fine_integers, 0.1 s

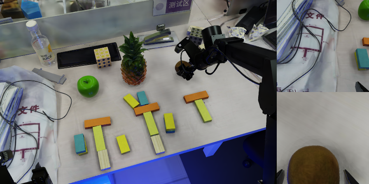R 533 -283 31, 47 30 -83, 52 -85 -1, 70. L 234 285 164, 82 1 -57, 1 -100 0, 87. Camera 3 52 720, 56 -15 -82, -27 -96 0
53269,-28322,3119,-27503,-7670,-8382,6956,23383,28465,16384,-27831,-53,-14465,8710

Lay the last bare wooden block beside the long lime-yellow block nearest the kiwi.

51383,-30684,7274,-27678,-6993,-8714,6980,23380,28461,16372,-27821,-41,-14466,8760
